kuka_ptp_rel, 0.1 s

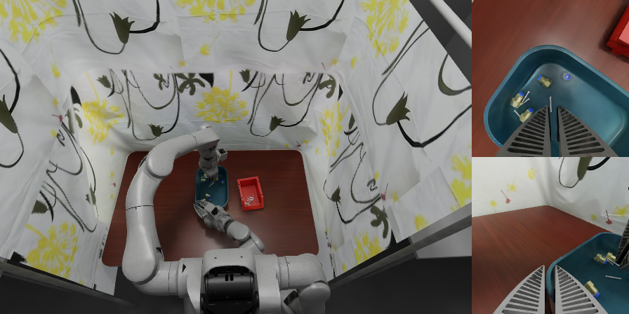R joints -93 -11 -37 -135 -19 -45 18, 402 145 62, 63 62 -46, 73 -68 9, 12. L joints -34 10 127 -67 -99 65 -18, 538 79 56, 0 1 -100, -82 -58 0, 11. Camera -135 -3 1289, 55 -4 -83, -5 -100 1

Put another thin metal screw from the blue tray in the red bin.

R: GRIP(8.4)
L: PTP_REL {A1 -0.46, A2 -0.64, A3 1.96, A4 0.11, A5 -1.79, A6 -1.08, A7 0.11}
L: GRIP(12.3)
